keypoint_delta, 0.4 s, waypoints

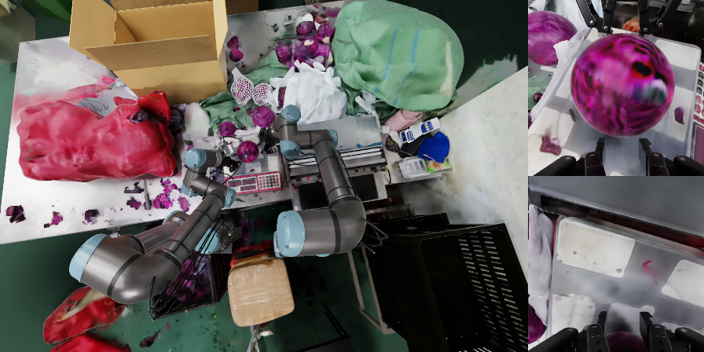R -20 1049 383, -41 90 -13, 39 4 -92, 40. L -149 1050 324, 39 88 26, 45 6 -89, 40. Camera 1198, -1 98 22, 100 1 0

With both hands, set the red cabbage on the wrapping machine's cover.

R489500496498500504501501496 L512499506499500504503500496
